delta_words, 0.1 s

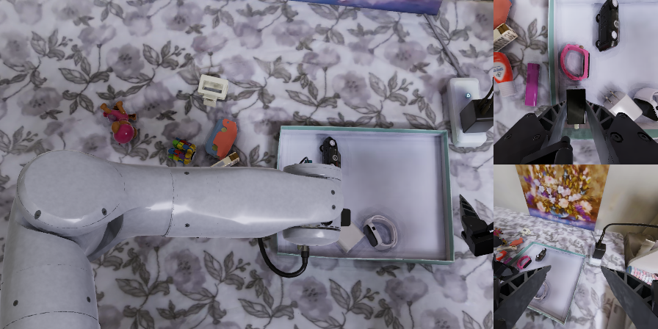R 347 885 254, -20 56 80, 97 -2 26, 78. L 89 1053 246, 1 99 14, 100 0 -3, 26. Camera 1091, 0 95 32, 100 0 0

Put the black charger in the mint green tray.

L down 1 tipaway 0 open 15
